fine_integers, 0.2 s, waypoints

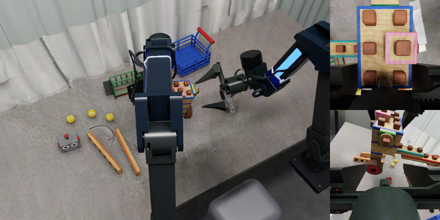R 345 -79 216, 33 92 -22, 90 -24 36, 79. L 371 44 245, 13 -13 -98, -94 30 -16, 63. Camera -169 354 1037, 51 -29 -81, -51 -86 -1
34548,-7856,21630,-14810,-15171,-15451,7911,37118,4422,24509,-18221,25074,-2779,6309

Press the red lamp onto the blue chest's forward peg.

34712,-7852,21694,-14848,-15179,-15515,7952,38110,4905,23967,-17539,22545,-2052,2237
